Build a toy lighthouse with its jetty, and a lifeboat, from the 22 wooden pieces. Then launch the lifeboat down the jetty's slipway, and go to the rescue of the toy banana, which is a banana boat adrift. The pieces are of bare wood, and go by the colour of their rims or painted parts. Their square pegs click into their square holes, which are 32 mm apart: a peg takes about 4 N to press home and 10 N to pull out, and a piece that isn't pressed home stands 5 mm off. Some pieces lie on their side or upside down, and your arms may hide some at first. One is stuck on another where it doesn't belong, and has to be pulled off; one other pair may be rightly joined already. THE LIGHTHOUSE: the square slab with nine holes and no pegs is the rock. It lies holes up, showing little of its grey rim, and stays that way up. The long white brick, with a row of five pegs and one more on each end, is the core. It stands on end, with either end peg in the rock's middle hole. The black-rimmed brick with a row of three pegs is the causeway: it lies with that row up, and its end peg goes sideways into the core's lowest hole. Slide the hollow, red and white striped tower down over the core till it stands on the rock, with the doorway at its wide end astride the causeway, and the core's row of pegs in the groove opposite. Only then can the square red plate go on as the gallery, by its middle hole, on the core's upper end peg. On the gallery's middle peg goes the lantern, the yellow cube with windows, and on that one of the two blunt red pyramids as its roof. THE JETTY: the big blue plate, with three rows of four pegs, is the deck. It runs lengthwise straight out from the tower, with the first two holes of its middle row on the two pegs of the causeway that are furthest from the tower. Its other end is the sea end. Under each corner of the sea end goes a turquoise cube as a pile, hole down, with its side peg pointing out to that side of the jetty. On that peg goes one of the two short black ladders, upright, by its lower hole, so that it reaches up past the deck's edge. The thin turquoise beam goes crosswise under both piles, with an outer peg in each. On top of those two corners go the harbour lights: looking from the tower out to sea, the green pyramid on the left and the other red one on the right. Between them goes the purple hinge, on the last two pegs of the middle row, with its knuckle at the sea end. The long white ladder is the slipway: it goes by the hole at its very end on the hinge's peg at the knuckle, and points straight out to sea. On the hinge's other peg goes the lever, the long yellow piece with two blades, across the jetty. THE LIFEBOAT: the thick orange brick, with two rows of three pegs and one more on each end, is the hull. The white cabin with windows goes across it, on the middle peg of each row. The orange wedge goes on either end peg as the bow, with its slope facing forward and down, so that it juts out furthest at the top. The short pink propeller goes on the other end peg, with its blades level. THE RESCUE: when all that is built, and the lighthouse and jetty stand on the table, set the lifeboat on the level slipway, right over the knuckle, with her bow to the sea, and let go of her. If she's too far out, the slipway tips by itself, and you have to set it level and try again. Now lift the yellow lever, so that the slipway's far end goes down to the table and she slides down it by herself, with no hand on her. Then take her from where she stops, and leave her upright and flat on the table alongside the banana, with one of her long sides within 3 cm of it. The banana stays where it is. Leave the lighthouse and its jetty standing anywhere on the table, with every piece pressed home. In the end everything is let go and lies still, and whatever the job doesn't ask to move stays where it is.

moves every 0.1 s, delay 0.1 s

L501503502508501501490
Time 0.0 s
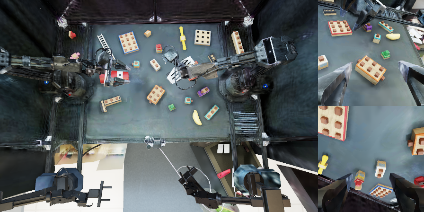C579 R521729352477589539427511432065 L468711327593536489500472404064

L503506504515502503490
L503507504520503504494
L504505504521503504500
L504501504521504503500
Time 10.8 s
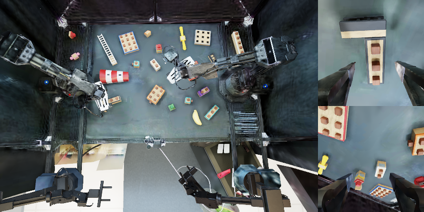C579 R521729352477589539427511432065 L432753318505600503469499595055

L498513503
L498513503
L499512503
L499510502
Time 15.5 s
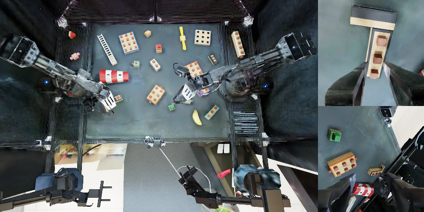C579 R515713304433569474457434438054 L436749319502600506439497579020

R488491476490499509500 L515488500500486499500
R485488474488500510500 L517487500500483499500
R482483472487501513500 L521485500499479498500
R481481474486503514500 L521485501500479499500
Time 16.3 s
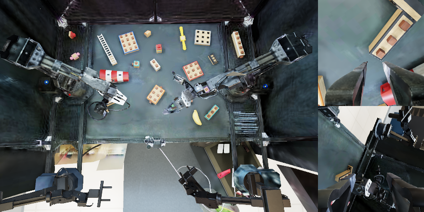C579 R503700289414535462477408467054 L442742320499600508409496542020

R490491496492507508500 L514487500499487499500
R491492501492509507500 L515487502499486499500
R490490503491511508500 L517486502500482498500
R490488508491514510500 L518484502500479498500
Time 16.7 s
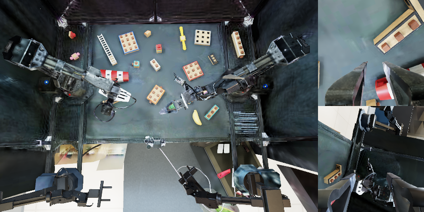C579 R499694288407521469484403481054 L445739320497600509403495524020

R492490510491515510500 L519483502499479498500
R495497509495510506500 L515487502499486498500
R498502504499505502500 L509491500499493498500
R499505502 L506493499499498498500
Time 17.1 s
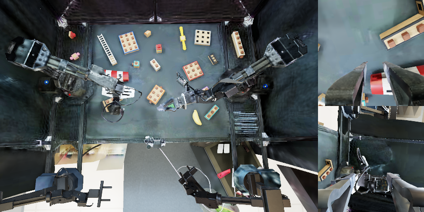C579 R496691291403510480491401492054 L447736320495599509400495506020

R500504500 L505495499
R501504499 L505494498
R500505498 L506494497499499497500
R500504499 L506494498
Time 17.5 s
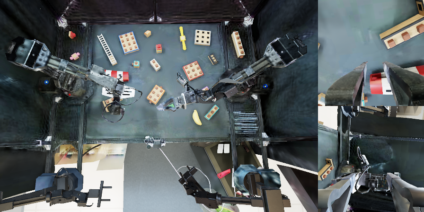C579 R496691291403511481490401492054 L448736320495600509400495505020

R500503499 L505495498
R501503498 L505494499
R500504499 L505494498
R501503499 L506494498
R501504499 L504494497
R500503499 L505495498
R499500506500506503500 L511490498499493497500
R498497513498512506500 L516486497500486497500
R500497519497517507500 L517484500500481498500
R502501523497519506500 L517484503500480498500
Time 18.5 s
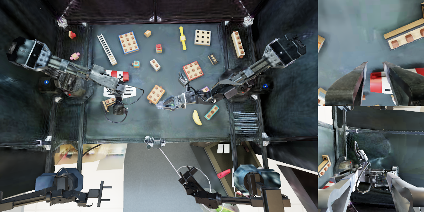C579 R495689295400505492496400497054 L450733319496600509400496491020

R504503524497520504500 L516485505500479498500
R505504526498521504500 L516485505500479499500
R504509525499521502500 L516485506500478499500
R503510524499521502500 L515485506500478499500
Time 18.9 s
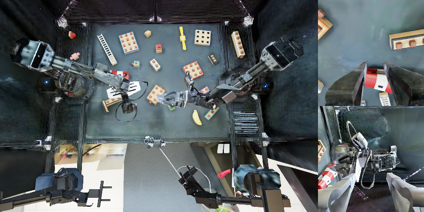C579 R497691304401501517500400502054 L454730319493599509406497466020

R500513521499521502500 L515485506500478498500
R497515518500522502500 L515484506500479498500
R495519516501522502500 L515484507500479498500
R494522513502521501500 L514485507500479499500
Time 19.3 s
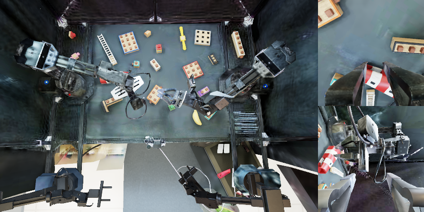C579 R496697312409499542502400503054 L457726319491599508419497442020

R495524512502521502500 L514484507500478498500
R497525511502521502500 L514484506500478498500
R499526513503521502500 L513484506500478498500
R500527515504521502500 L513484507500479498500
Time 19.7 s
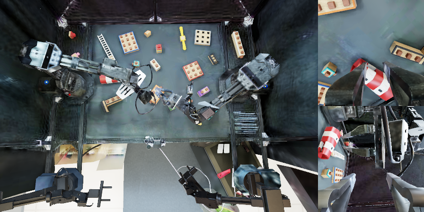C579 R495706317423497564504400500054 L461722320489599506437498422020

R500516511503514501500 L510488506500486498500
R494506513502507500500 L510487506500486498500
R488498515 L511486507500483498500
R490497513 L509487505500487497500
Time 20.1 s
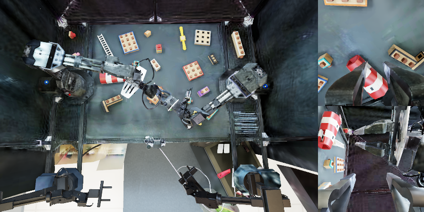C579 R494711320430495572505400498054 L464720320488599505454499411020

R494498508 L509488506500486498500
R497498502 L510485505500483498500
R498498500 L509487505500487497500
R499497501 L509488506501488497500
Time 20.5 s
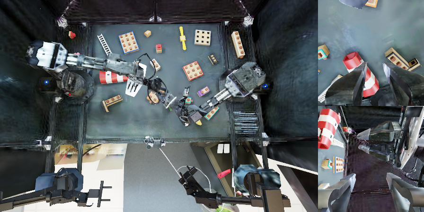C579 R493711322431495572505400498054 L466718321487599504470500405020

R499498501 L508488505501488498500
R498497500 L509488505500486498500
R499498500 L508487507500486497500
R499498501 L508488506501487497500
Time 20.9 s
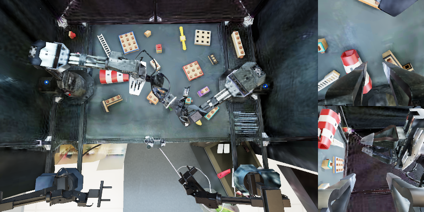C579 R493711322431495572505400498054 L469716321487599503485501401020

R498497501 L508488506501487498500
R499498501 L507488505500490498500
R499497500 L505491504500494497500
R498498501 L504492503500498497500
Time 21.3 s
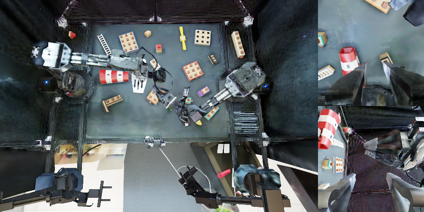C579 R493711322431495572505400498054 L471714322486599502497502400020

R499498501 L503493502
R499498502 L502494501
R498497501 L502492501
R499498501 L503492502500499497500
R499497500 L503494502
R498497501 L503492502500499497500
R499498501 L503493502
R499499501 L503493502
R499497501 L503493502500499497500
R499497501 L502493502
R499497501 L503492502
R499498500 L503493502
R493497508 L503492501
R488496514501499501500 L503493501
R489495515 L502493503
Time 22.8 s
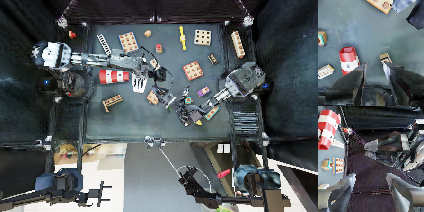C579 R491711323430495571505400498054 L471714322487599502497502400020

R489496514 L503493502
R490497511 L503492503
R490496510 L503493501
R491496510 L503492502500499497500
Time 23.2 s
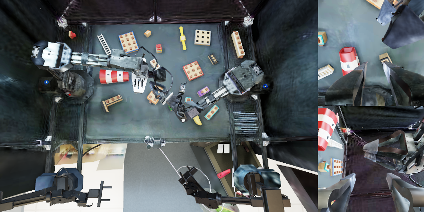C579 R488711327430494571506400498054 L471714322487599502497502400020

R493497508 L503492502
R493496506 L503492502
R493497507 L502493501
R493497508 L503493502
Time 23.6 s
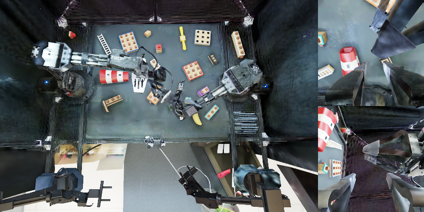C579 R486710329430494571506400498054 L471714322487599502497502400020

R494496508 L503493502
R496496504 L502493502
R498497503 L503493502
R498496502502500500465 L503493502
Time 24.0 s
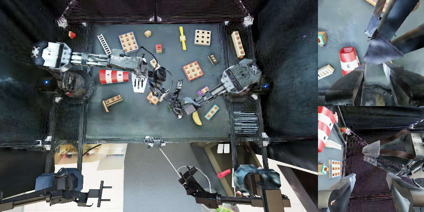C579 R485710330430494571506400498054 L471714322487599502497502400020

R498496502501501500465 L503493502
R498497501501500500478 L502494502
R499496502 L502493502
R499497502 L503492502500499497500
